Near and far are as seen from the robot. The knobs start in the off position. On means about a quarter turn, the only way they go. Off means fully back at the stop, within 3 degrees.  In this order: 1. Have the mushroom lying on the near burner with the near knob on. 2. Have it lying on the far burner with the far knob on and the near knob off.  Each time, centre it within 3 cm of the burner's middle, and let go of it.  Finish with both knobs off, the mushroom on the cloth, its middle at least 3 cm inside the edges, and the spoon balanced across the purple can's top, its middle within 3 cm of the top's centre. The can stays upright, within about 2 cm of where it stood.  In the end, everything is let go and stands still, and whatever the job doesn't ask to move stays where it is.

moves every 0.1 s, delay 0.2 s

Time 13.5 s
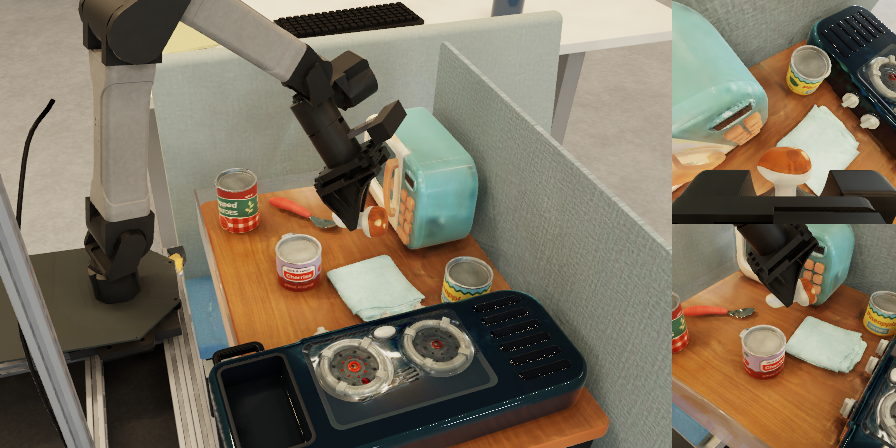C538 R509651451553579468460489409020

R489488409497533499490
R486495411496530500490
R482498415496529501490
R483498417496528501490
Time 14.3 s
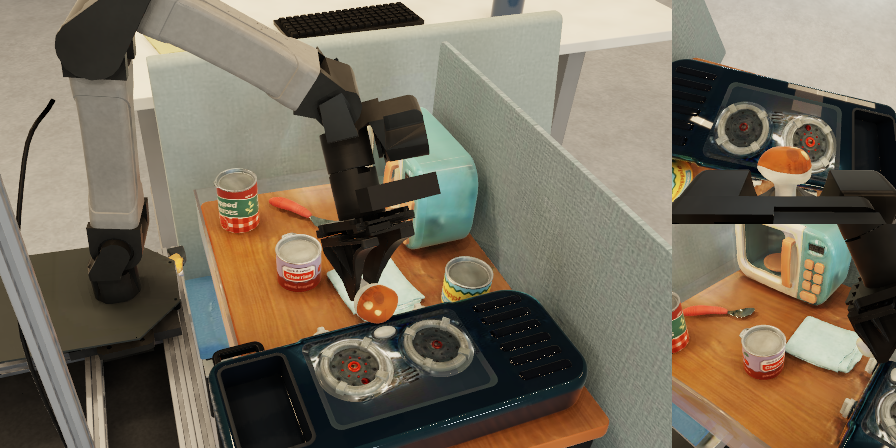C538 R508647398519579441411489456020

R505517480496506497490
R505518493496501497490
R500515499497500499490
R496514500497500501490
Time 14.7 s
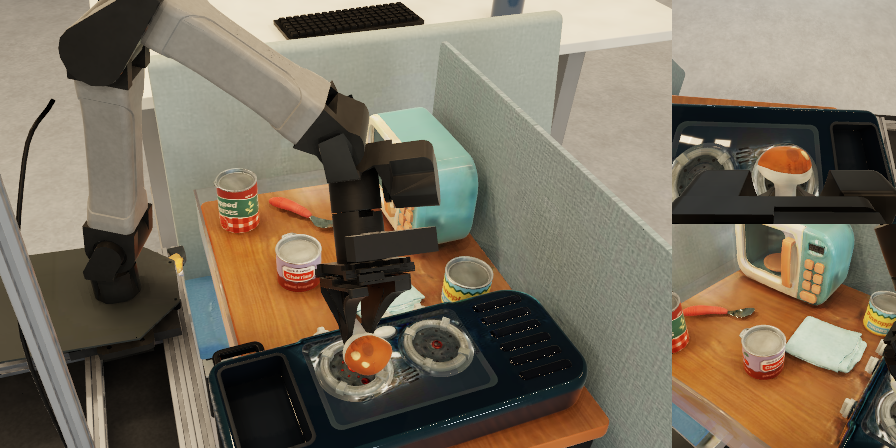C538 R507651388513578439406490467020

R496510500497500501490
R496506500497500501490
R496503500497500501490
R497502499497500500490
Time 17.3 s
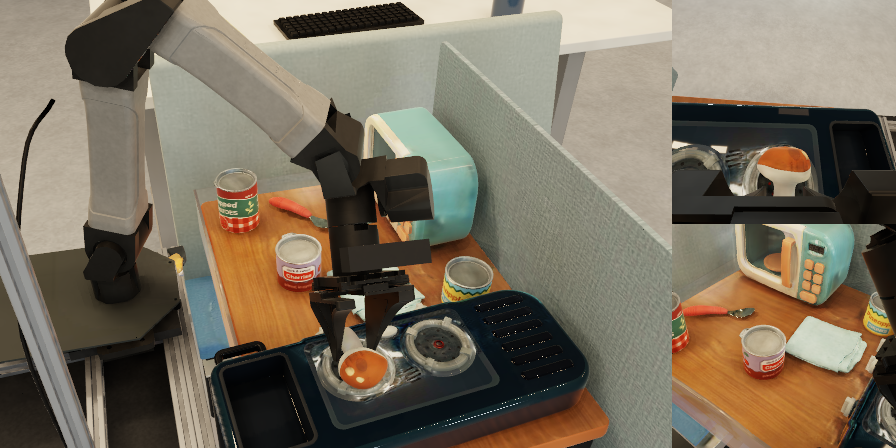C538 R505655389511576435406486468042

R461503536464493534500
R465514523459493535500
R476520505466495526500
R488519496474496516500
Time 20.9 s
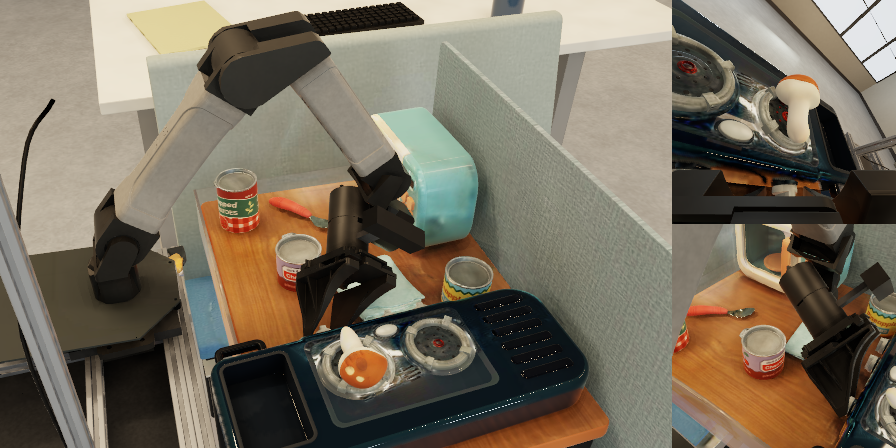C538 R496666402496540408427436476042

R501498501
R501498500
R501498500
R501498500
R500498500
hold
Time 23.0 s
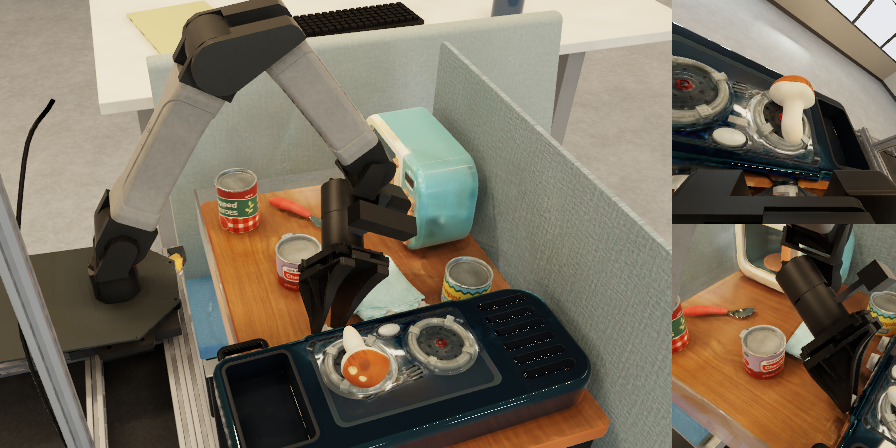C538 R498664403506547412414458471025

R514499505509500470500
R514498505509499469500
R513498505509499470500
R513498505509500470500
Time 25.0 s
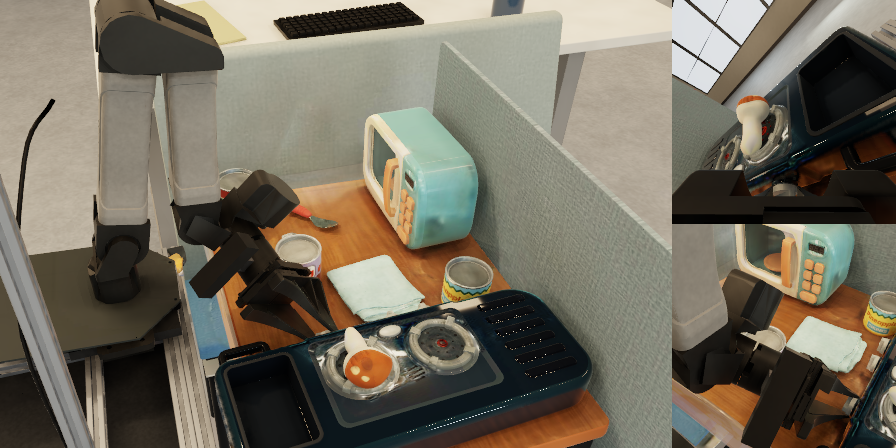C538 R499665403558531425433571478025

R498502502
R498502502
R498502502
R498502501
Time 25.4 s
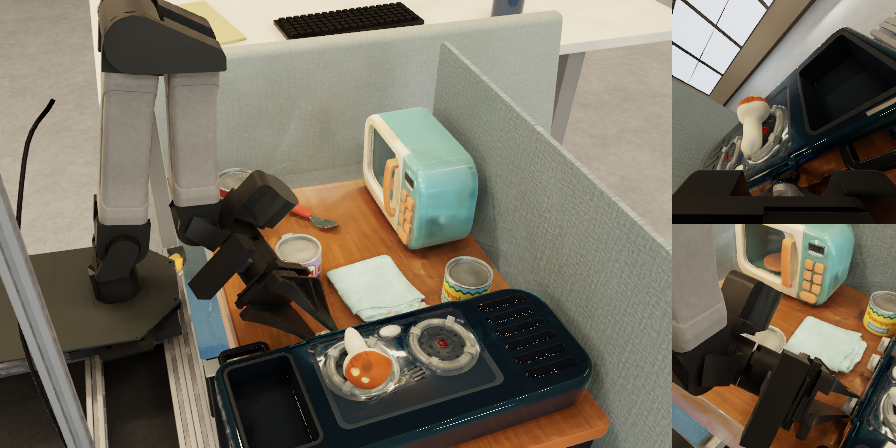C538 R499665403558531424434573479025

R499502501
R499502501
R499502501
R499502501
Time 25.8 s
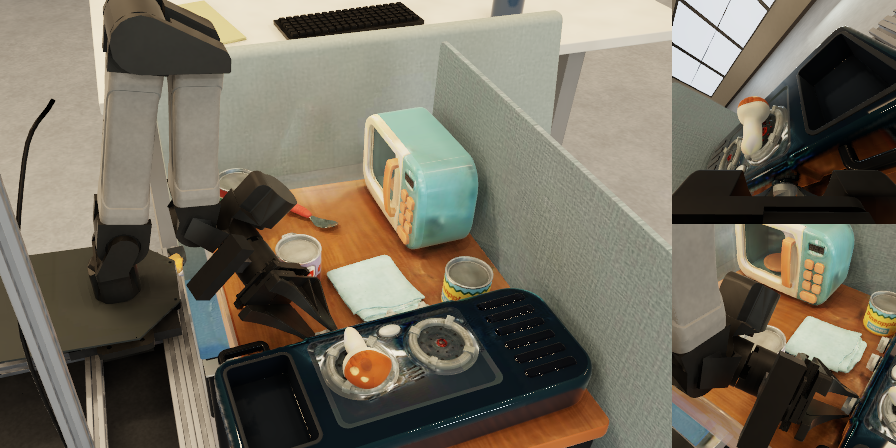C538 R499665403558530424435573479025

R499502500
R499502500
R499502500
R499502500
R499502500
R499502500
R499502500
R499502500
R499502500
R499502500
R499502500
R499502500
R499502500
R499502500500499501514
R499502500500499501510
R500501500500500501506
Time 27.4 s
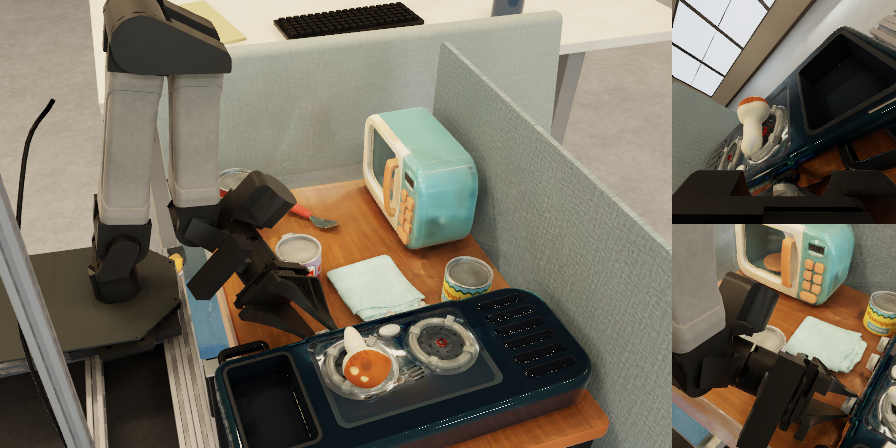C538 R499665403558530425435573479029

R502499500500500500495
R502499500
R502498500
R502498500
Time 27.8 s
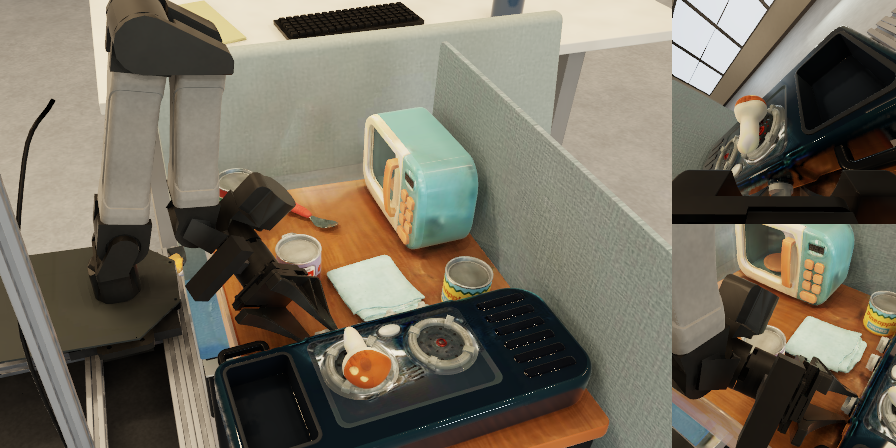C538 R498666403558531425434572479034

R502498501
R502498500
R502498500
R502498500
R502498501
R502498501
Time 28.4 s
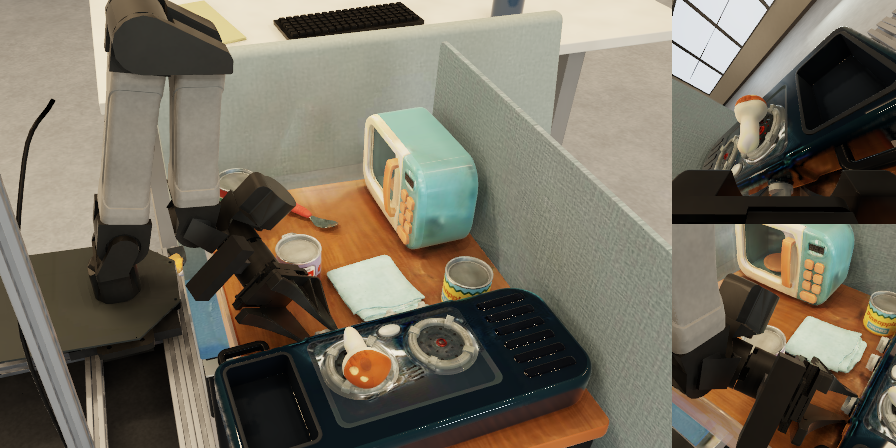C538 R498666403558531425434572478034

R502498501
R502499501
R502499501
R502499500
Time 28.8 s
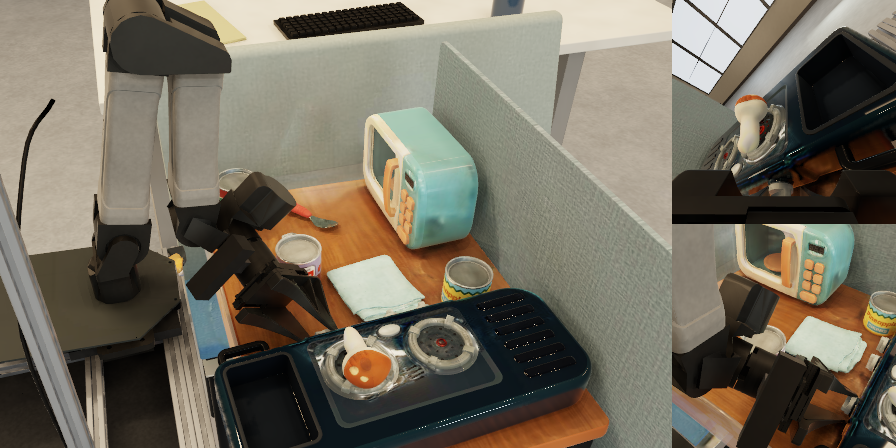C538 R498666403558531425434571478034

hold
hold
R501499501501500498488
R501499501501500498488
R500500500500500499495
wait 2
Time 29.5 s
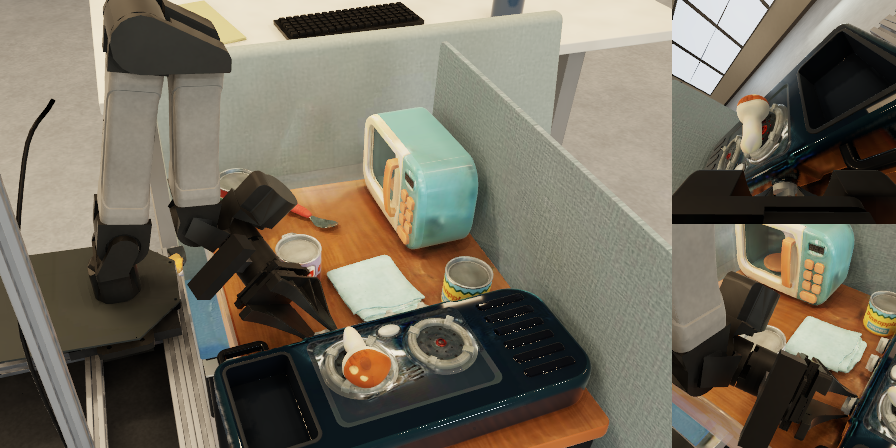C538 R499665403559530425435572478025

hold
R491505497497499513500
R483509495494498525500
R481510495492498533500
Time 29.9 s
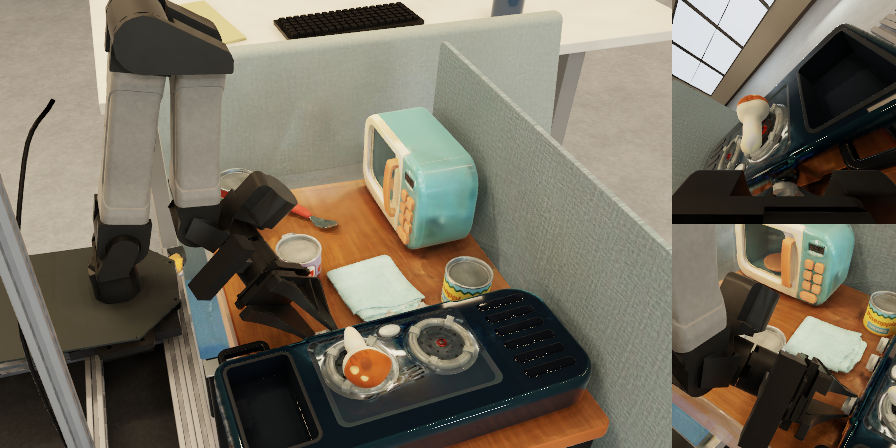C538 R499665403559530425435573478025

R481512494491498536500
R481511493490499537500
R480511493491499537500
R479510493491499538500
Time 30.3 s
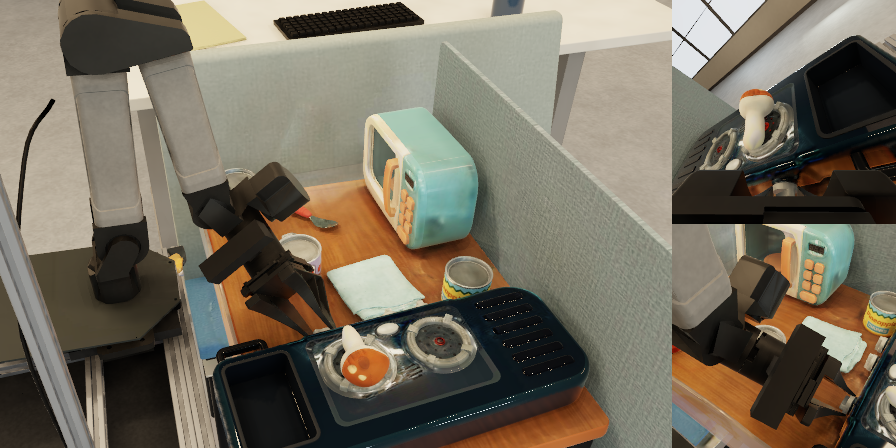C538 R498665404552539424420554473025

R478510493492499538500
R477509493493499538500
R477509493493500538500
R477508492493501538500
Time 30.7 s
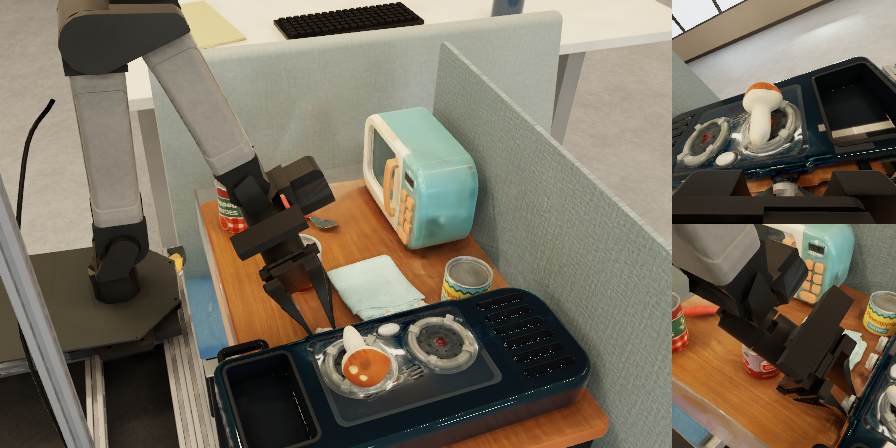C538 R498666404541545421409528468025

R477507492493501538500
R477505492493502537500
R477504493493502536500
R477503493492502536500
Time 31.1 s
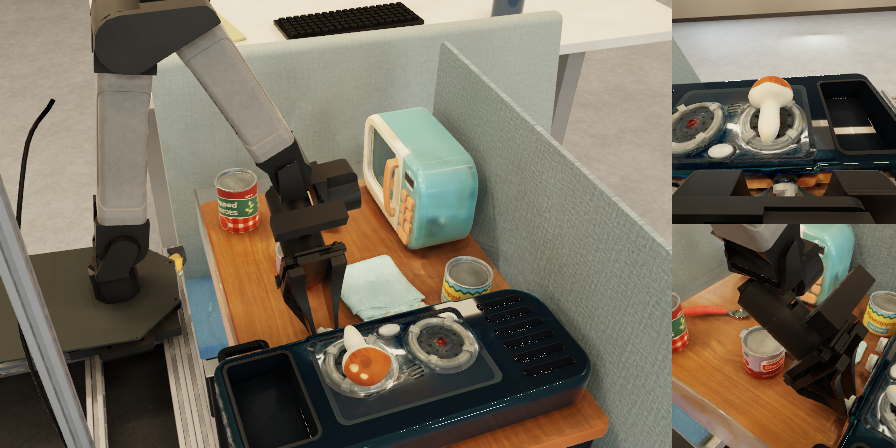C538 R498666403528548417406498467025

R477502493492503535500
R477501493492503535500
R478500493492503534500
R479500493492503534500
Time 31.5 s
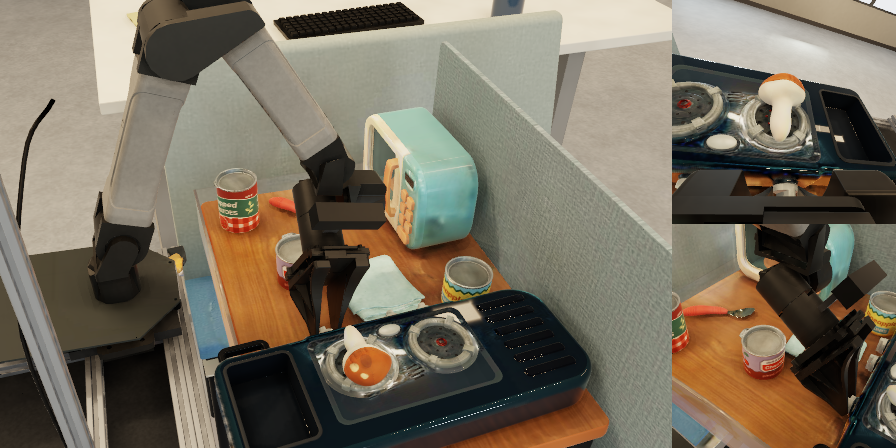C538 R497666403515546413411468468025

R480499494492503533500
R482499495492504532500
R484498496493504531500
R489498498495504523500
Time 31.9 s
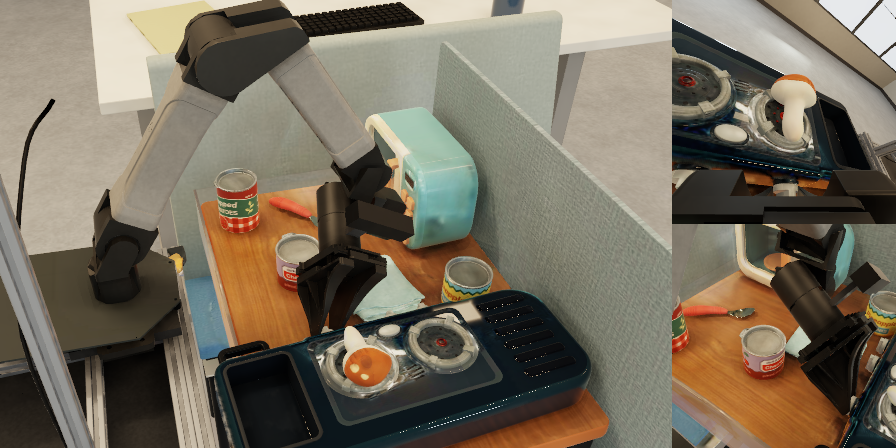C538 R497666403503540408423443472025

R495498499497504515500
R496498500499504509500
R496498500500504506500
R496498500500503504500
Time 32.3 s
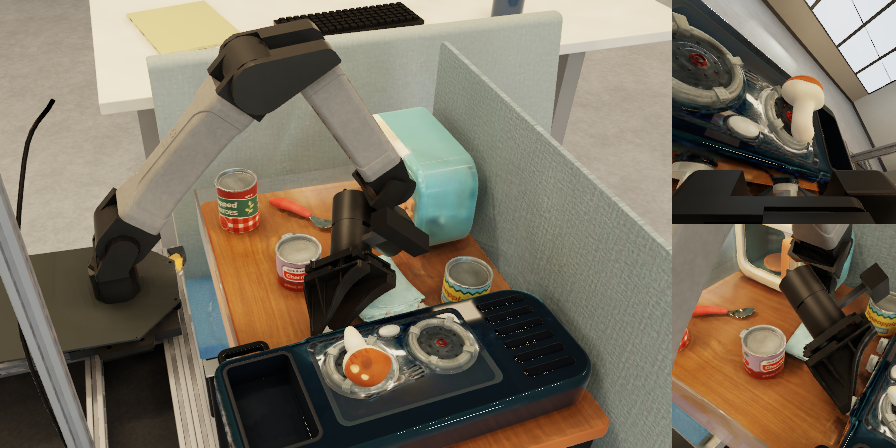C538 R496666402495535406434429477025

R496498500500502503500
R496498499500502503500
R496498499500502503500
R496498499500502503500
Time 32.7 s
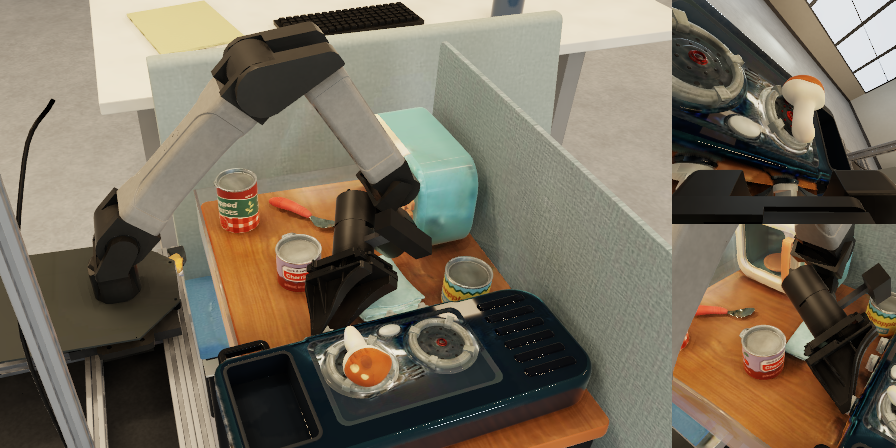C538 R496666403494535407434429477025

R496498499500501503500
R496498499
R496498499
R496498499
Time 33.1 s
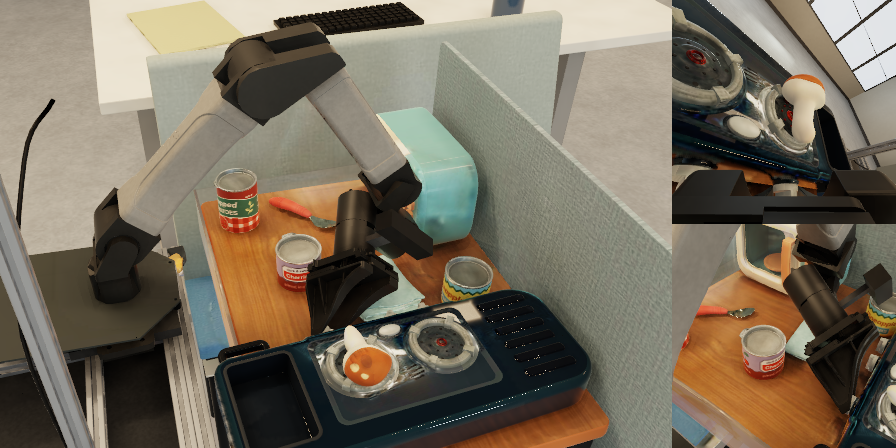C538 R496666403493536407434428478025

R496498499
R496498499
R496498499
R496498499
R497499499
R497499499
R497499499
R497499499
R498499499
R498499499
R498499499
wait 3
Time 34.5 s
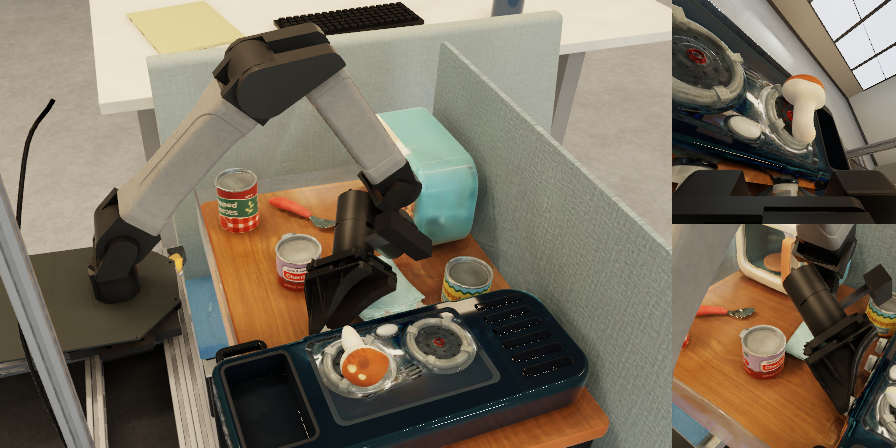C538 R495666403492536407435427478025

R502499499
R502499499
R502500499500500499516
R502500499500500499516
R503501500500500498510
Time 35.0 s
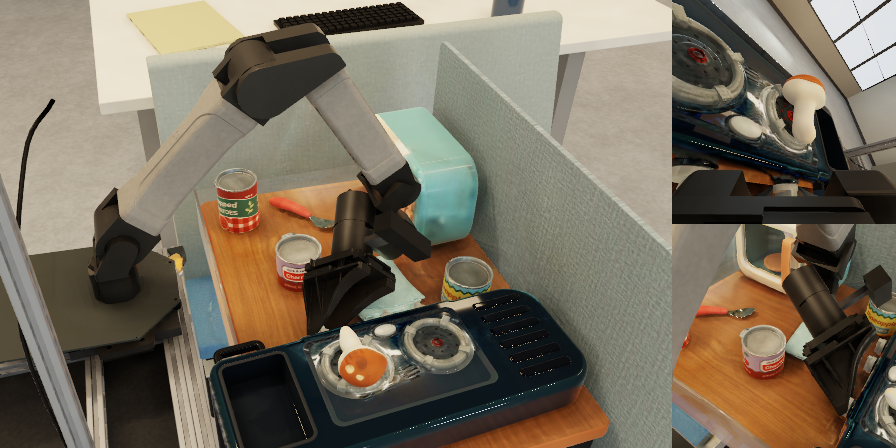C538 R495665403491535407436426478030

R507503502500499496500
R507503502501499495500
R507503502501499495500
R507504502501499495500
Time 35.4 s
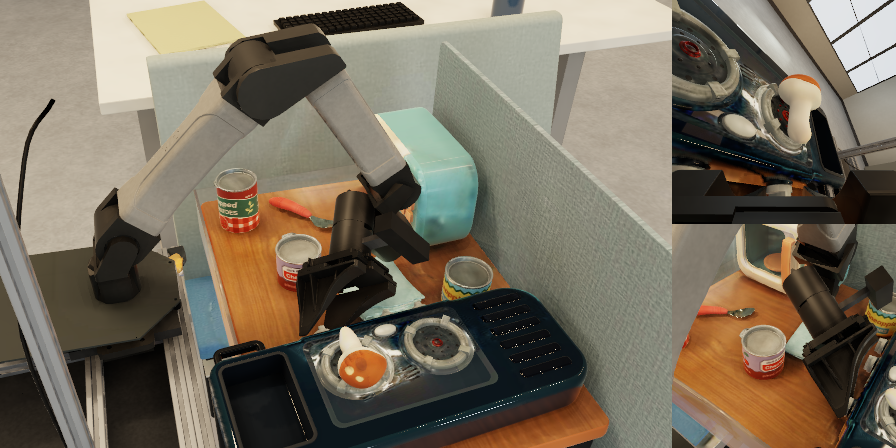C538 R494665402490534407438424479041

R507503508501500494500
R506502514501500494500
R507501516503500489500
R508501517505500484500
R504500512505501485500
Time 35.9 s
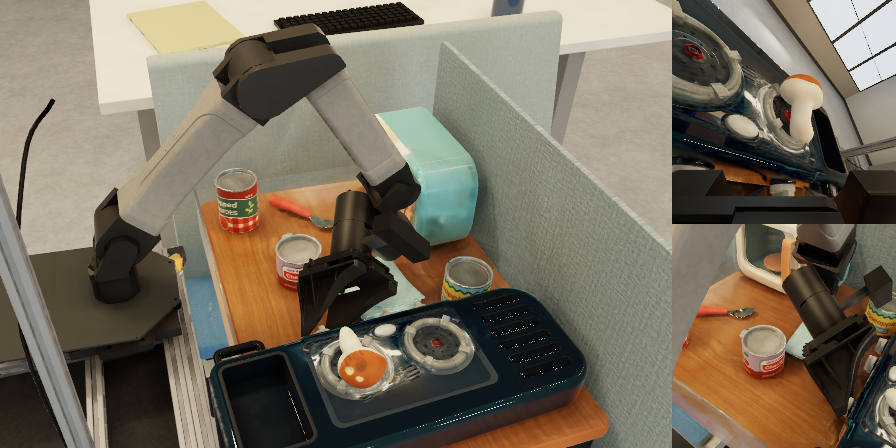C538 R495665403492535407436427478041

R500499508505502487500
R501498506504502490500
R502498506503501492500
R503498507503501493500
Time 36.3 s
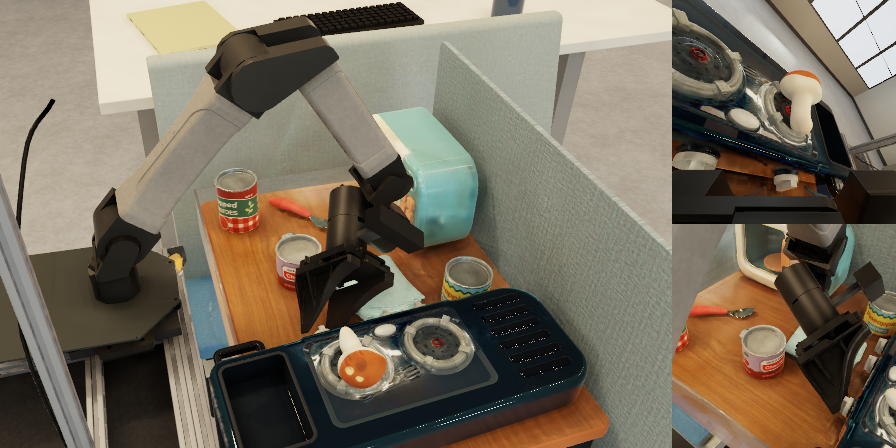C538 R494666405494537407431432477041

R503497506503501493500
R503497506503501494500
R503497506503501494500
R503497506502501495500
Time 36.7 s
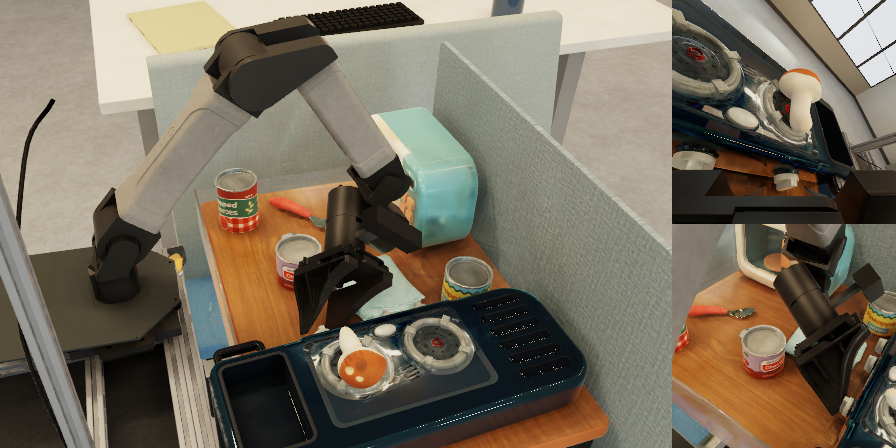C538 R494666405495538408429433477041

R502498504501501497500
hold
hold
hold
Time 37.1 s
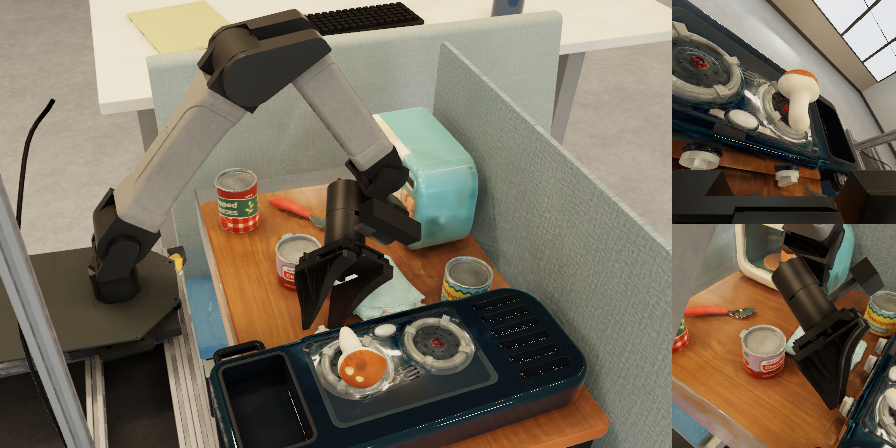C538 R495665406496540408426437476041

hold
R503484502507501494500
R505468504514502489500
R506447504524502481500
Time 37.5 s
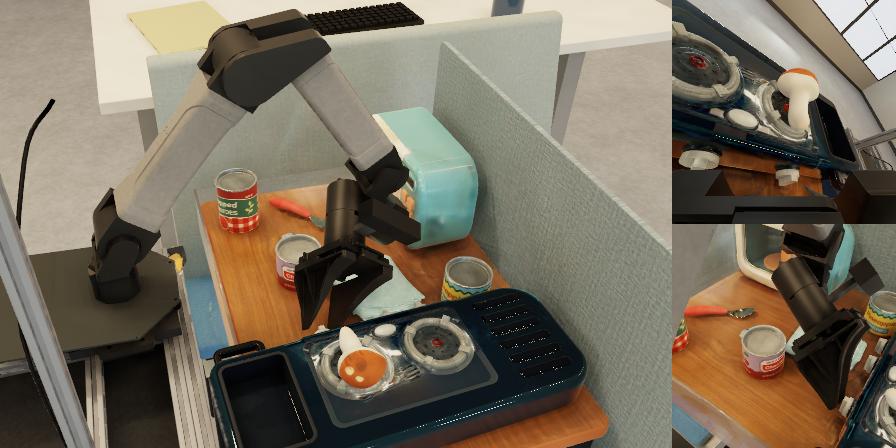C538 R495665407496541409425438476041

R506436503531502477500
R512447490534502476500
R520463480534501477500
R523494471528500484500
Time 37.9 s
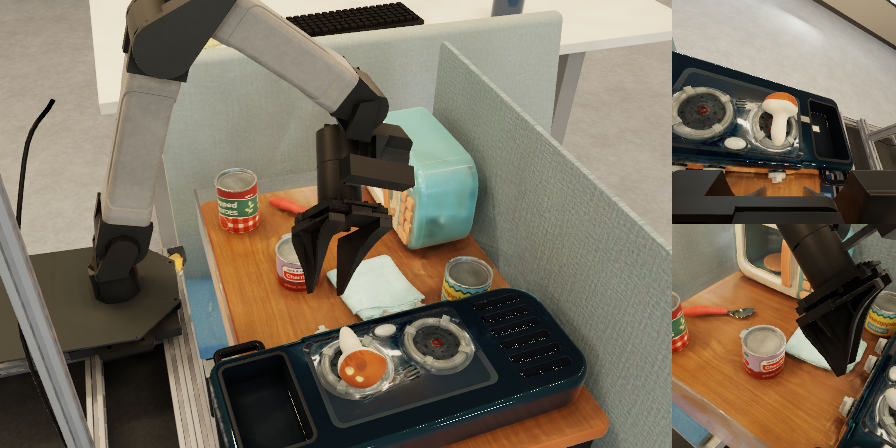C538 R498643408509565424410473466041

R525516469523498489500
R517525478516497496500
R509523486510497499500
R506514495505497500500
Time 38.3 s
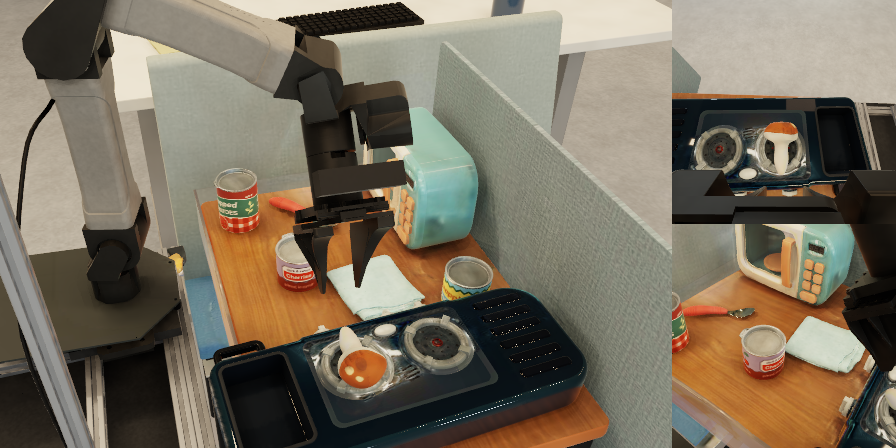C538 R502640396516580442405497470041

R503512498503497502500
R500510498501498503500
R499510497501498503500
R498510496500499503500
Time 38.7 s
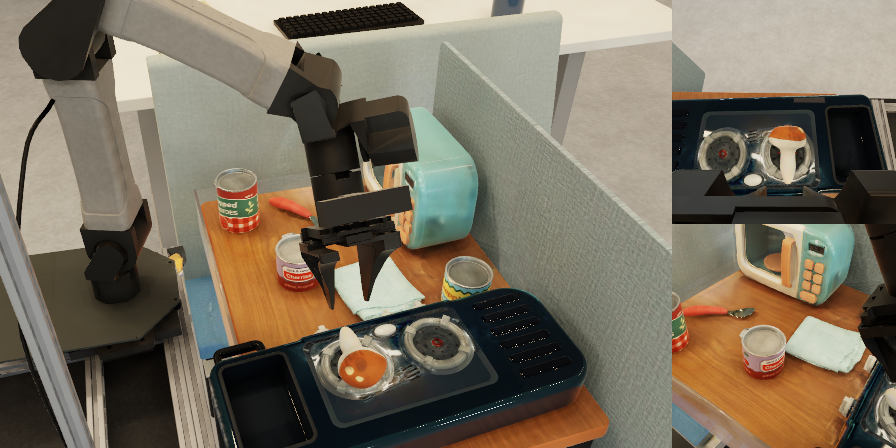C538 R504642396519582446405501468041

R498509496500499503500
R497509496500499504500
R497508497500499503500
R498507499
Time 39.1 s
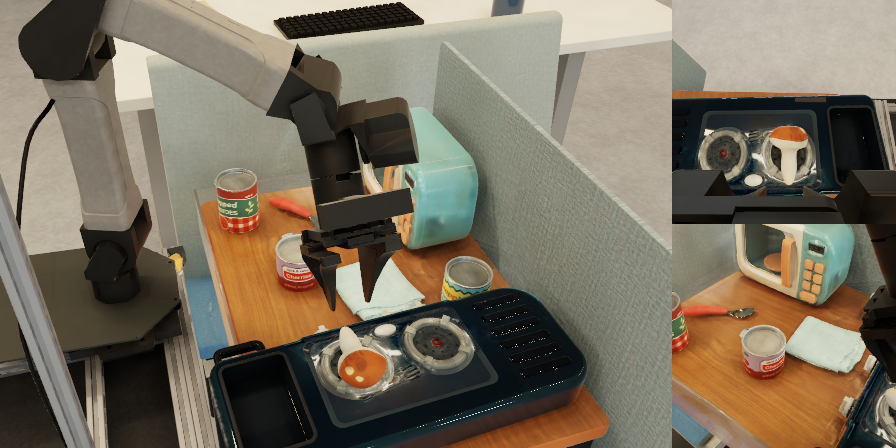C538 R505642395519582447406501467041

R498504500
hold
hold
hold
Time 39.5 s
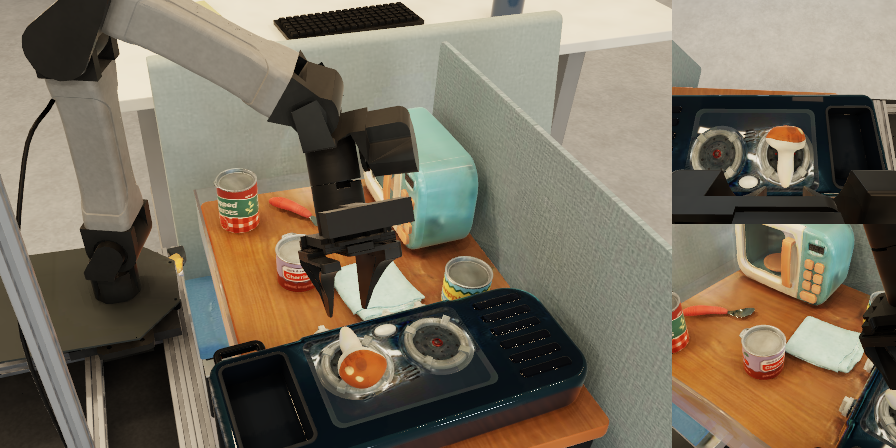C538 R504644395518583447406499466041

R504508495500503500500
R507516489500506499500
R507520486500506499500
R507518486499505498500
R507515488499503497500
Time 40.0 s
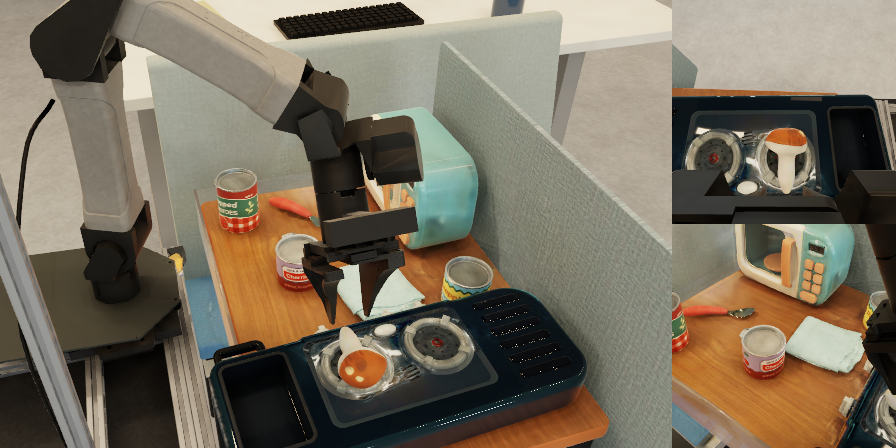C538 R505648393515583446405497469041

R508513489499502497500
R505512490
R502510491500501499500
R501506495
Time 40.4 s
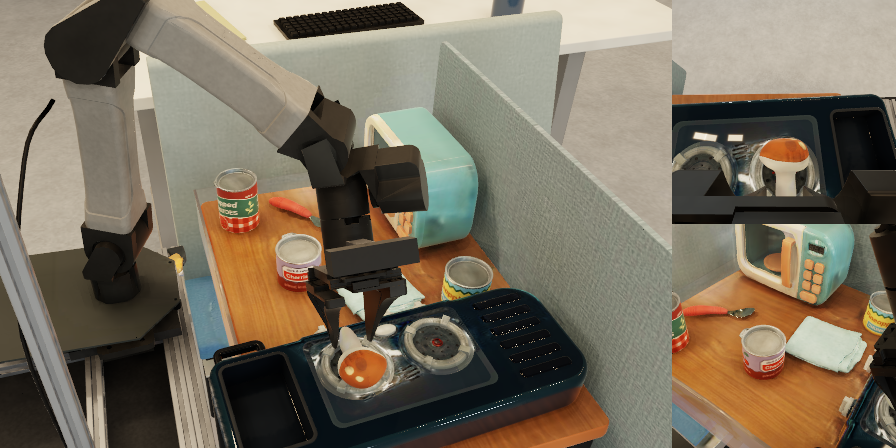C538 R506653389514583446404498472041

R502502497
R502501499
hold
hold
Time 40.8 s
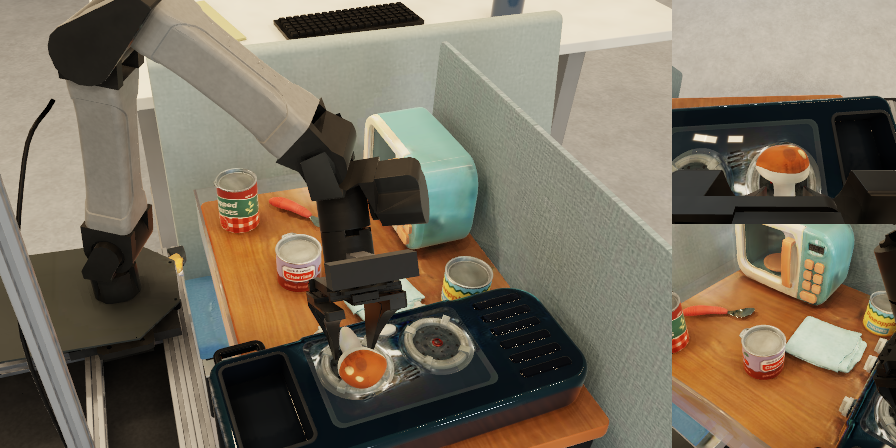C538 R506655388514583446404499473041

hold
hold
R499500500500500501469
R499500500500500501469
